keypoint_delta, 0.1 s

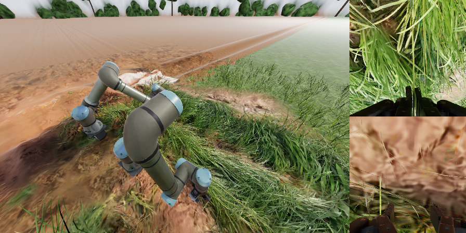R 165 874 118, 8 99 -9, -66 12 74, 55. L 23 703 942, 71 68 21, -12 -18 98, 6. Camera 969, 0 71 70, 100 0 0

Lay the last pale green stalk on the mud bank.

R500500500503499497497500504 L506483498500500493499498505
